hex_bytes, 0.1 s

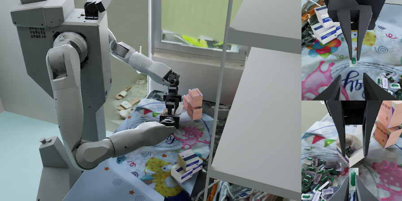R 105 1167 1529, 10 43 90, 99 1 -11, 9. L 114 1159 1582, -9 42 -90, -99 1 10, 30. Camera 1311, 0 56 83, 100 0 0

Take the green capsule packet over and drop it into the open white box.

800800800800800800FFF8048148377F38037F5AB5
